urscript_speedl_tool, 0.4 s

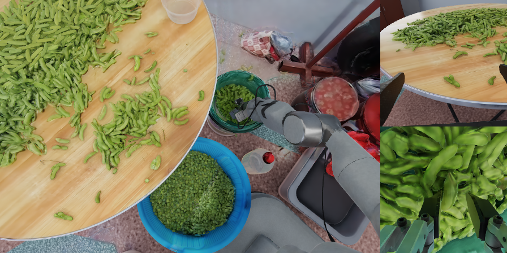R 253 1231 401, -11 91 41, -55 -39 74, 31. L -304 612 -213, -51 29 81, 85 0 53, 100. Camera 1517, 1 97 22, 100 -1 0

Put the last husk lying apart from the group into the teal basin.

speedl(in_tool([0.000, 0.007, -0.025, 0.03, 0.02, 0.01]), a=5) # right
rq_move(161) # right
speedl(in_tool([0.000, 0.000, 0.000, 0.00, 0.00, 0.00]), a=5) # left
rq_move(0) # left
